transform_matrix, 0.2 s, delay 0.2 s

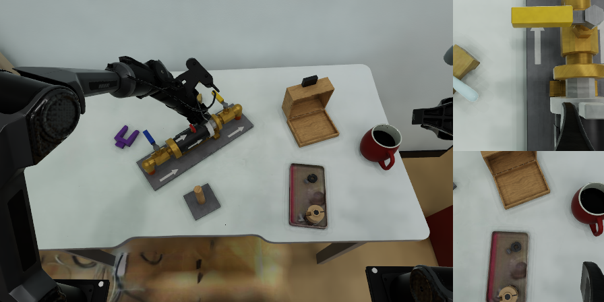R 230 -312 365, 55 -1 -83, -8 -100 -4, 12. L 439 73 137, 29 -39 -88, -82 -57 -1, 39. Camera -10 0 728, 48 2 -87, -3 -100 -3
right matrix: 0.830 -0.079 0.552 0.230 -0.089 -0.996 -0.008 -0.312 0.550 -0.043 -0.834 0.365; gripper: 0.012
left matrix: 0.494 -0.821 0.286 0.439 -0.723 -0.571 -0.390 0.073 0.483 -0.014 -0.875 0.137; gripper: 0.039

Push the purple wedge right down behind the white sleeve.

right matrix: 0.831 -0.079 0.551 0.230 -0.089 -0.996 -0.009 -0.313 0.550 -0.041 -0.834 0.365; gripper: 0.011
left matrix: 0.573 -0.658 0.490 0.481 -0.679 -0.715 -0.166 0.184 0.459 -0.237 -0.856 0.146; gripper: 0.040
